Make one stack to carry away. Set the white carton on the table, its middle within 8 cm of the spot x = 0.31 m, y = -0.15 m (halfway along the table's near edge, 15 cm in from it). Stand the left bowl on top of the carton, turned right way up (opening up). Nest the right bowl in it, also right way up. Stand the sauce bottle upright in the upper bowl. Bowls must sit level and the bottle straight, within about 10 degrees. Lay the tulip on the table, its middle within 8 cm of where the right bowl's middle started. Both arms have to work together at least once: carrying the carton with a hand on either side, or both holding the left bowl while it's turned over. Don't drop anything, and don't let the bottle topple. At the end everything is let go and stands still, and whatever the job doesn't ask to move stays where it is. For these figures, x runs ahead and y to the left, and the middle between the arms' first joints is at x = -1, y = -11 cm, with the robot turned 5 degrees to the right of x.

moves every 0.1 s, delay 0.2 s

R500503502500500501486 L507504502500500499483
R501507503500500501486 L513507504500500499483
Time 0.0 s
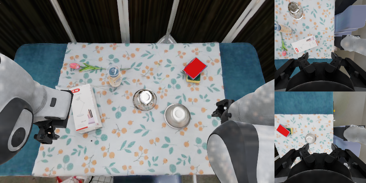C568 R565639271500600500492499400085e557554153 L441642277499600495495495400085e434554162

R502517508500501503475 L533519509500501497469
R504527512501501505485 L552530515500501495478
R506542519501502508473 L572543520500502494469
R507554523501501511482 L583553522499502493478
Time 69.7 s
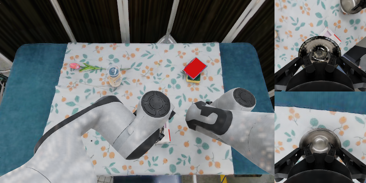C568 R585708293500600500501500400062e560556227 L514680278500600499572499430061e448548209

R500500500500500500523 L501514503500500500524
R500500500500500500523 L500513503501500501524
R500500500500500500523 L500511503501500501524
R500500500500500500523 L500511503501500501524
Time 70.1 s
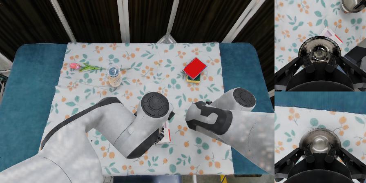C568 R585708293500600500501500400062e560556227 L514685278501600498572498431061e450549213

R500500500500500500523 L500508504501500501524
R500500500500500500523 L499506504502500501524
R500500500500500500523 L499503504502500501524
R500500500500500500523 L499502504502500501483
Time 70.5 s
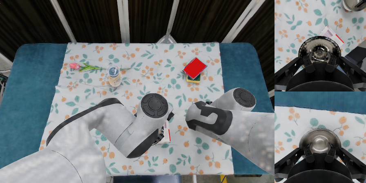C568 R585708293500600500501500400062e560556227 L514687278501600498572498431061e451550214

R500500500500500500523 L499502503502500501483
R500500500500500500523 L499502503502500501483
R500500500500500500523 L499502503
R500500500500500500523 L499502502
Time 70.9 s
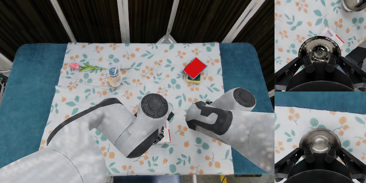C568 R585708293500600500501500400062e560556227 L515687279501600499571499430058e451550215

R500500500500500500523 L499502501500499501490
R500500500500500500523
R500500500500500500523
R500500500500500500523 L500500500
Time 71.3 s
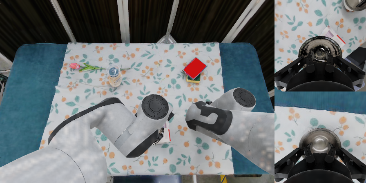C568 R585708293500600500501500400062e560556227 L514687279500600499572499430044e451550215

R500500500500500500523
R500500500500500500523
R500500500500500500523
R500496500500500500523 L500493500
R500491500500500500523 L500485500
R499479500500500500523 L498464501
R498466500500500500523 L495443501
R488450498500500500523 L469445513499506500500
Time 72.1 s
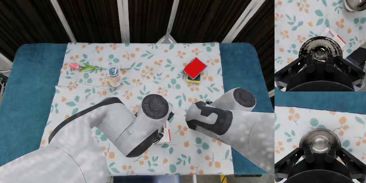C568 R585707293501600500501500400062e560555225 L514686280500600500572500431044e450549213

R477437495499501501523 L445453523499511499500
R461433490500502502523 L422472532499515499500
R449433486500503502523 L410488535498516499500
R443437483500503502523 L408499534497517499508
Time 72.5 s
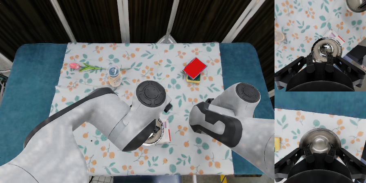C568 R582695294502600499503499400062e562551215 L504673289499600502567502426044e445548208

R441440481500503501523 L411502532497518499508
R439446480500503500523 L417504537498519499509
R439451480500503499523 L422506542499520499500
R438460479499502498523 L430512553499522500506
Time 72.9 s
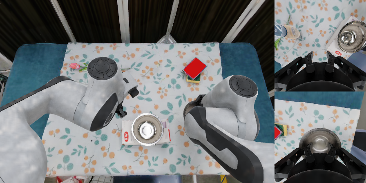C568 R563680291499600500503500400062e565547198 L476673302500600501556500417053e440547209

R437468480499502498523 L438517565499523500500
R437478480499503498523 L451525578499524500500
R437486481499503498523 L460531587499524500500
R441494482499504498523 L474538593499524500500
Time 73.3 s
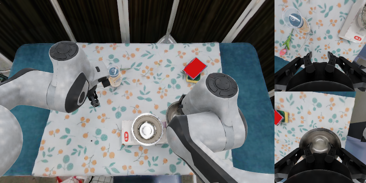C568 R543671286499600500504500400062e566546188 L453675317500600501539501408059e439550219

R445498484499504498523 L485542596498523499500
R454501488499504498523 L496541591498521498500
R460504491499504499523 L503539585498519497500
R468504496499504499523 L508532571497516497500
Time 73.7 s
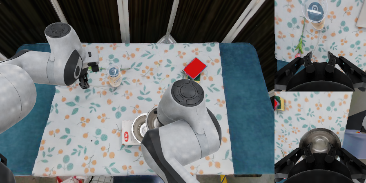C568 R525670281499600500504500400062e564546187 L444685341497600501518502402059e440559239

R472504500500504499523 L510524559497513496500
R479501504501504499523 L510515543497510496500
R484500506501504499523 L510508532498507496500
R489498507501504499523 L509502519498505496500
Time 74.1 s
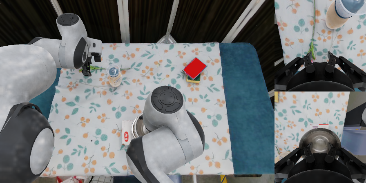C568 R516673278499600499504499400062e561546189 L444695360496600501505501400059e441572255

R493497508501504499523 L508498511498504496500
R495496508501503499523 L508496505498503496500
R495496508501503499523 L507495502497503496500
R495495507501503499523 L507495501497502496500
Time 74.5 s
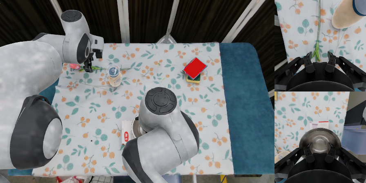C568 R515673278500600499504499400062e561546190 L444696363496600502504502400059e441575259

R496496507501503499523 L507495501498502496500
R496496506501503499523 L507496502499502496500
R498498504500502499523 L505498501499501497500
R500499502500501499523 L503500500
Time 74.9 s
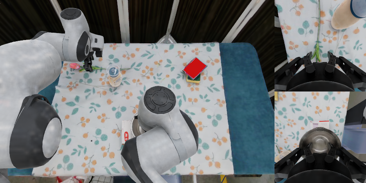C568 R514672279499600500502500400062e560546190 L446695364499600500502500400059e441576259

R502500500500500499523
R503500499500500499523
R503499499500499499523
R502499499500499499523
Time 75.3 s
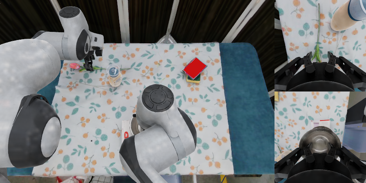C568 R513672280500600500500500400062e560546191 L446695364500600499502499400059e441576259

R502499499500500499523
R502499498499500500523
R501499498499500500523
R501499498499500500523
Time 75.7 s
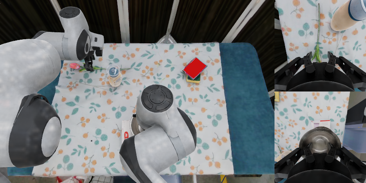C568 R513672280500600500501500400062e560546191 L446695364500600499502499400059e441576260

R501499499500500500523
R501499500500500500523
R501499500500500500523
R503509500500500500523
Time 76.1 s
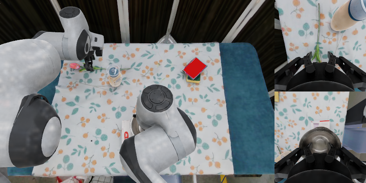C568 R514672279501600499501499400062e559546192 L446695364500600499502499400059e441576260

R504517500500500500523
R506523500500500500523
R505522501500500501523
R504522503501500501523
R503521504502500501523
R502519504502499502523
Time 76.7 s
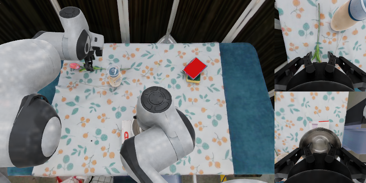C568 R515677278502600498500498400062e558546194 L446695364500600499502499400059e441576260

R502519504502499502523
R502518504502499502523
R502517504502499502523
R502517504502499502523
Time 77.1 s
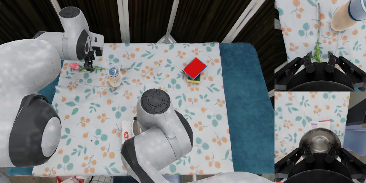C568 R515681278502600498500498400062e557547197 L446695364500600499502499400059e441576260

R502515503502499502523
R502512503502499502523
R502509503502499502523
R501507503502499502482
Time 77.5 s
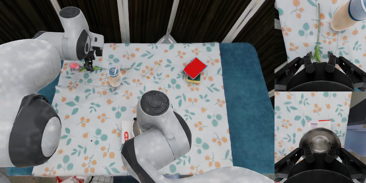C568 R515683278502600498500498400062e555547198 L446695364500600499502499400059e441576260

R501506503502499502482
R502505503502499502482
R502504502
R501502501
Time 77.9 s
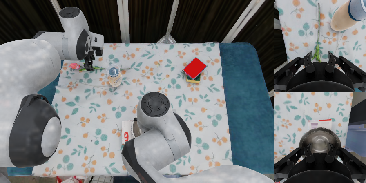C568 R515684279501600499501499400061e555547199 L446695364500600499502499400059e441576260

R500501500500500500492
hold
hold
R500500500
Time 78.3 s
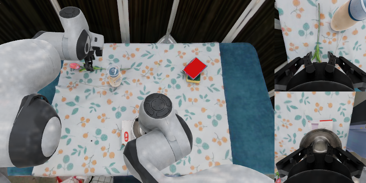C568 R515685279500600500501500400044e556547198 L446695364500600499502499400059e441576260

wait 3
R500485500 L499507503500501500500
R500470500 L499515506500503500500
R501455500 L499522509500504501500
R501457498 L499522509501504501500
R515459496 L499527510501504500500
R529464493 L499529510501504500500
R539468491 L499530509501504500500
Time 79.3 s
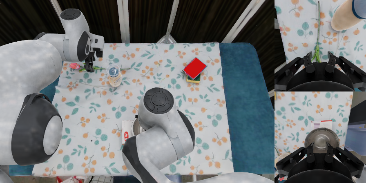C568 R515674281500600501501501400044e559546192 L446700364500600499501499400059e441578261

R547474490 L500527509501504500500
R552479488 L500523509500504500500
R555483486 L500520509500503500500
R542487486 L500515510501503500500
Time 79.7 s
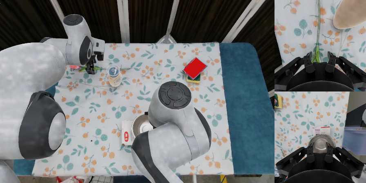C568 R525669281500600500500500400044e563546186 L446705364500600499501499400059e441580263

R541488486 L500512509501503500500
R542487486 L500509509501503500500
R548487486 L500508508501503500500
R539488487 L500508508501503500500
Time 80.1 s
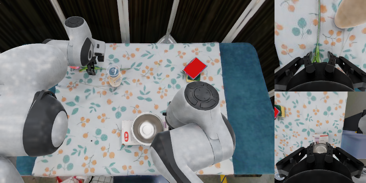C568 R537666279500600500500500400044e567547179 L446707364500600499501499400059e441582264

R541488487 L500508508501503500500
R542488486 L500508507
R548488486 L500506505
R538490487 L500503503
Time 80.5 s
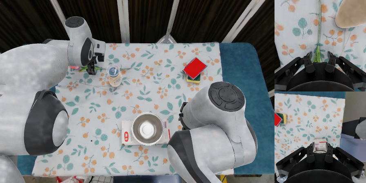C568 R549664278500600500500500400044e570548173 L446708365500600500499500400059e441583265

R539489486
R541489486
R547488486 L500498499
R538490487 L500498498
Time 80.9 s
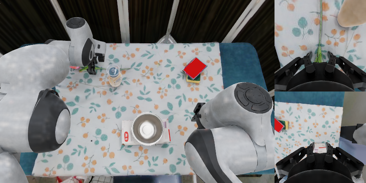C568 R560662277500600501500501400044e571549168 L446709367500600500498500400059e441584266

R539489487 L500499498499500500460
R540489487 L500499498499500500460
R543488487 L500499498499500500460
R537489488 L500499498499500500460
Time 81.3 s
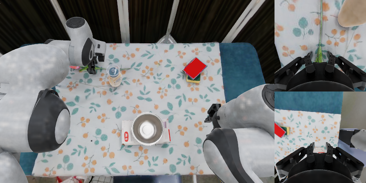C568 R572660275500600501500501400044e571551164 L446709367500600500498500400047e441584266

R534489490 L500499498499500500462
R529490491 L500499498499500500471
R527490491 L500499498499500500476
R524491491 L500499498499500500476
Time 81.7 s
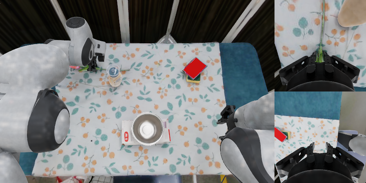C568 R581658274500600502500502400044e571551162 L446709367500600500498500400024e441584266

R521492492 L500499498499500500476
R518492492 L500499498
R516493492
R515493492
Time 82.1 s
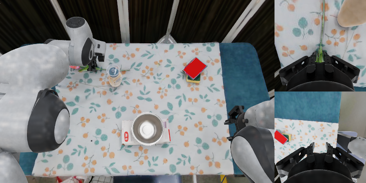C568 R587657273500600502500502400044e571552161 L446709366500600500498500400024e441584266

R515493492
R515494492
R513494492
R510495492
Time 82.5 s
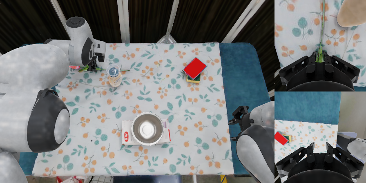C568 R590656273500600502500502400044e571552161 L446709366500600499498499400024e441584266

R507495493
R506496493
R505496493
R504496494
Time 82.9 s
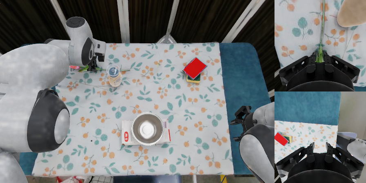C568 R591656273500600501500501400044e571552161 L446709366500600499498499400024e441584266

R502497496
R501498498
hold
hold
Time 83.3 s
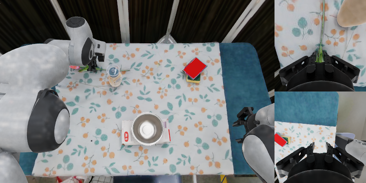C568 R592655271501600500501500400044e572552160 L446709366500600499498499400024e441584266

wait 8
L500492499
L500485499
L500462499
L500442499
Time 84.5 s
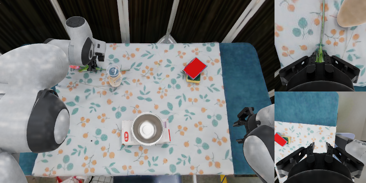C568 R592655271501600500501500400044e572552160 L446708366500600499498499400024e441583265

L499420499
L499405498
L504399495
L509399492
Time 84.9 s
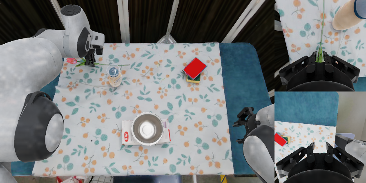C568 R592655271501600500501500400044e572552160 L447689367500600499498499400024e440576259

L530415482
L549431473
L570458463500500501490
L583479454
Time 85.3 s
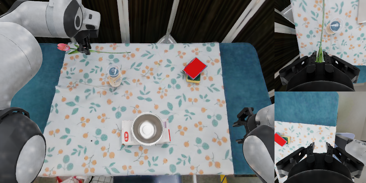C568 R592655271501600500501500400044e572552160 L452659363501600499496499400024e441565248

L587496448500500502490
L586503446
L583505447501499501490
L581504450
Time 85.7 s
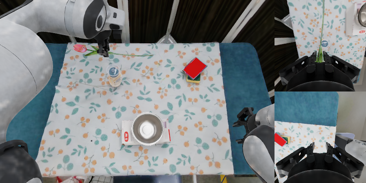C568 R592655271501600500501500400044e572552160 L479653349500600498494498400024e446559239

L580506452503499500490
L580508454504499500490
L579519456504499500490
L579529458504499500490
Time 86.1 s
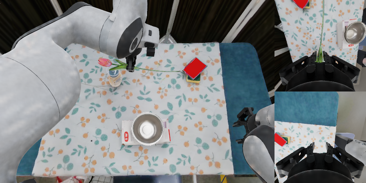C568 R592655271501600500501500400044e572552160 L504654333500600497492497400024e451557233

L574545462503499500490
L570558466503498499490
L563573474502498499490
L558584479
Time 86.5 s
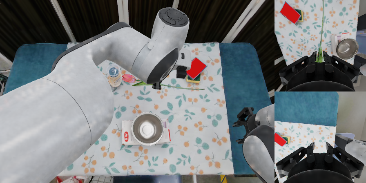C568 R592655271501600500501500400044e572552160 L527661317499600498490498401024e457558232

L551583485
L546579488502498499490
L539566493502498499490
L535554497502498498490
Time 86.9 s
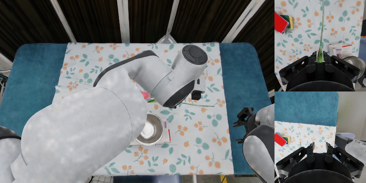C568 R592655271501600500501500400044e572552160 L541684308498600498489498401024e465564237

L528538503502497498490
L523527507503497498490
L518517510503497498490
L514511511503497499490
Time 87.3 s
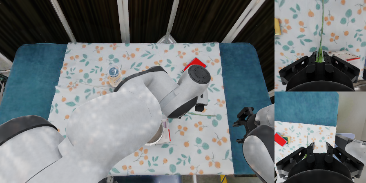C568 R592655271501600500501500400044e572552160 L547696304498600497489497401024e471569241

L512508511503497499490
L511507511502497499490
L510508510502497499490
L509509509502497499490
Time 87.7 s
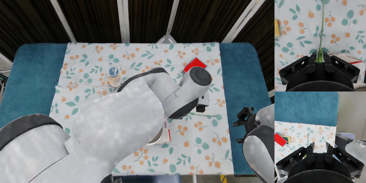C568 R592655271501600500501500400044e572552160 L548697304499600498489498401024e472571242

L508509508
L506507506
L504504504
L502501502
